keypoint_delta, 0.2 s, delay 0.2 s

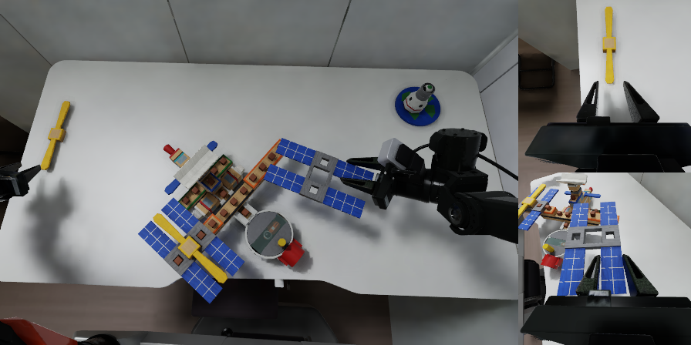R 181 558 190, -79 50 36, 42 2 91, 36. L -525 628 223, 7 71 70, 100 0 -10, 41. Camera 690, 0 95 32, 100 0 0

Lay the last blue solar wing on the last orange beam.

R400497513538498582516496511 L500500500504500500496500501
